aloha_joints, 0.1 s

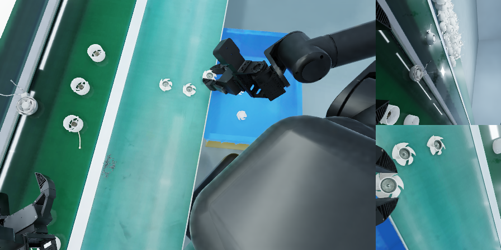R joints 27 -77 9 -144 -87 23 -51, 328 -248 59, 63 8 -78, 15 -99 3, 36. L joints 14 8 26 -128 4 36 -37, 472 339 131, 93 -25 -28, -26 -96 -1, 94. Camera 159 31 766, 15 -16 -98, -72 -70 0
[0.250, 0.136, 0.449, -2.230, 0.071, 0.624, -0.647, 1.00, 0.471, -1.338, 0.160, -2.521, -1.510, 0.399, -0.881, 0.38]

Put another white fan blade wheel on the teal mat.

[0.250, 0.136, 0.449, -2.230, 0.071, 0.624, -0.647, 1.00, 0.142, -1.129, 0.346, -2.509, -1.500, 0.656, -0.897, 0.27]
